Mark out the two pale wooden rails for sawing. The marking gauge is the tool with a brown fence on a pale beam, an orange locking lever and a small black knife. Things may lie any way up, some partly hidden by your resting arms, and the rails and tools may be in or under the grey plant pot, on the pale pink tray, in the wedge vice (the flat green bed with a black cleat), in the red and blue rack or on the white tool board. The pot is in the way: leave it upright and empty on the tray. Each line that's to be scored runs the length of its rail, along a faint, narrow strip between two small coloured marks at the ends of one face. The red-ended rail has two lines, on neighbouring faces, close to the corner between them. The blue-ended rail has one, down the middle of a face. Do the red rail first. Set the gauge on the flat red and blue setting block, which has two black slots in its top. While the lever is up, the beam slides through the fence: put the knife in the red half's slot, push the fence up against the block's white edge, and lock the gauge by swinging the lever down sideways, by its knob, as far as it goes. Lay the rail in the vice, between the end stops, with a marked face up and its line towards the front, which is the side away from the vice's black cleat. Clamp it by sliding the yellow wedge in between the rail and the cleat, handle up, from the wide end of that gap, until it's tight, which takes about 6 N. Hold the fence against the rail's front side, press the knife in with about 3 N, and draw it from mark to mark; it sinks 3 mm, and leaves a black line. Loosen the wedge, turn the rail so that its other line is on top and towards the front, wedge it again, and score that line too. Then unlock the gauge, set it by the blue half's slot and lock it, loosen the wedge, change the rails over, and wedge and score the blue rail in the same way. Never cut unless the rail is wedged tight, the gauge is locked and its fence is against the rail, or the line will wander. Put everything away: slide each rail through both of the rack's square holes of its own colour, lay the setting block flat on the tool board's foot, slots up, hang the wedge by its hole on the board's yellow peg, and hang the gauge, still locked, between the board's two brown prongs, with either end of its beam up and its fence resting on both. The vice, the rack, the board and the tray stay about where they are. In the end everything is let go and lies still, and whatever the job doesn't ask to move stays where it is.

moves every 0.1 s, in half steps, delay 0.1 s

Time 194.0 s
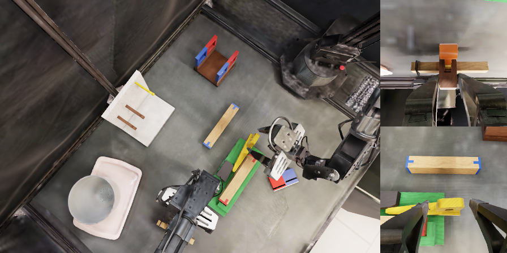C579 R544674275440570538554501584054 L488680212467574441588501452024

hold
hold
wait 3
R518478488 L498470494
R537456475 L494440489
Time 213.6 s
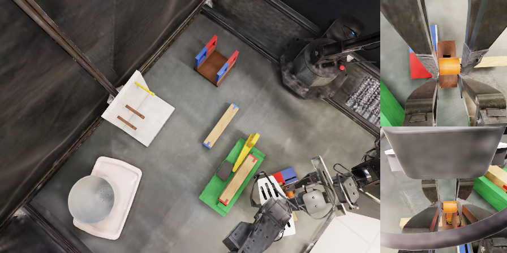C579 R566673236416544469465500594017 L563687236542589516532502405024

R544516519
R542526520
R538530518
R527524514
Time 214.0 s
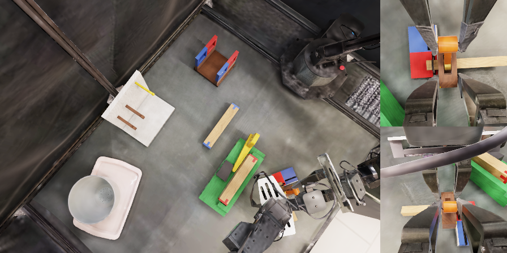C579 R571675238416544469465500594017 L563687236542589516532502405024

R520524509
R519526510
R518526509
R515526509
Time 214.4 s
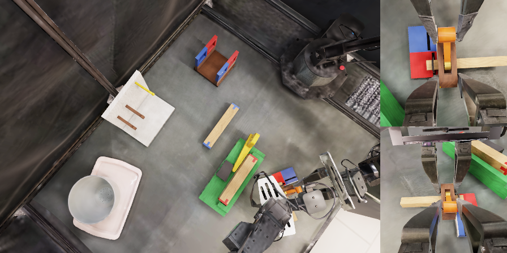C579 R574678239416543469465499594017 L563687236542589516532502405024

R511522507
R509520508
R509520511504498499490
R509514508
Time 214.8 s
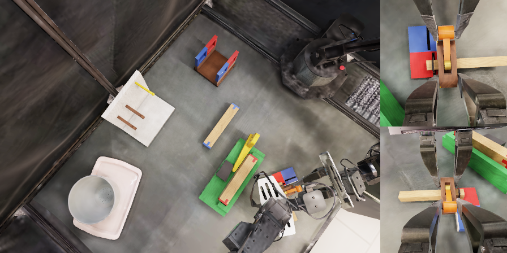C579 R575680239416544469465499594017 L563687236542589516532502405024

R508512509
R508512509
R508512509
R508512509
R508512509
R506512508
R508510506
R506512508
R506512508
R506512508
R508512506
R504506505502500499520
R500502500500500500520
R524486511500500500516
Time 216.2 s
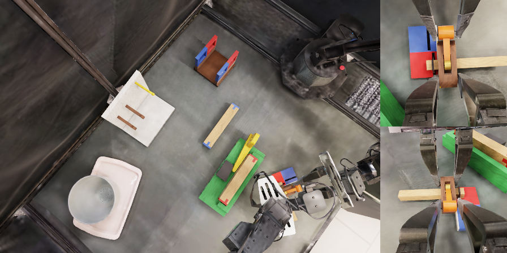C579 R575681239416544468465499593027 L563687236542589516532502405024

R549470522 L502500496
R546470519 L505500493
R539460520511500491500 L503470495
R527450527523500484500 L501444492
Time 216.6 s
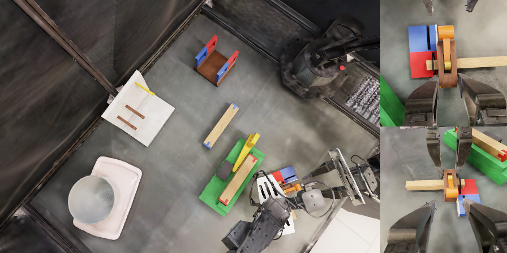C579 R582679242417545469464497593035 L562687236542589517533502406024

R520444525525500477500 L487422485497488503490
R514450520524500475500 L478404479497478503490
R506462513516502479500 L481416480498480501490
R499466514517502476500 L469432468497480503490
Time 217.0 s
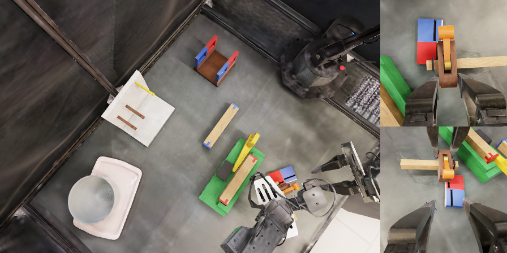C579 R585672247423559476461485591035 L558678236537591518542501409024

R495466517520500474500 L455446457497478505490
R496470514515500477500 L459458456497484505490
R494472515514498476500 L452466454495482507490
R494474515517494473500 L442472452494478508490
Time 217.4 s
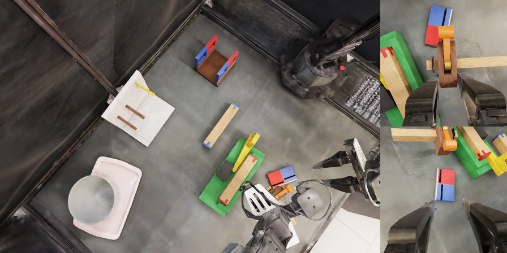C579 R584668250431571484457478588035 L550670233532593521556500417024

R493474511511496476500 L450478455495482507490
R490476513510496474500 L447486458495480507490
R491474518512492470500 L438496455494476508490
R490478513508494475500 L448498462495482507490
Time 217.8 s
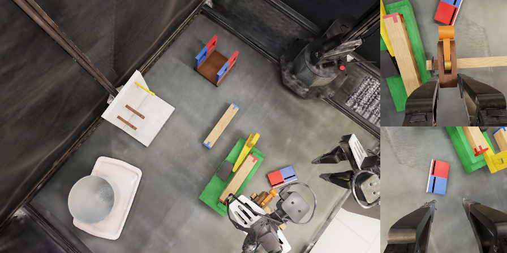C579 R583665254443582490449475582035 L540667228524594522568499427024

R487478513507494474464 L449516472496480508490
R487478516507490468464 L444534479495476509490
R489480512504494473478 L455530483494482508490
R485480513500492472500 L476516486497492505490
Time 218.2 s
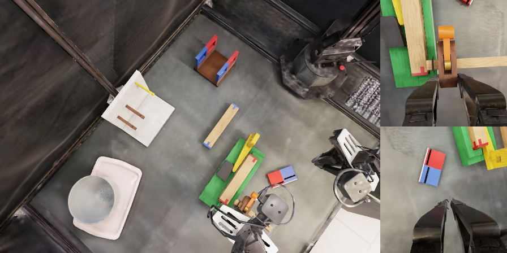C579 R580663259458590494441477577001 L531670224517596522578500438024

R484480518501486466500 L491504492
R473482527498484460500 L497500490
R470486532496484460500 L497498490
R469492535488484460500 L497498490
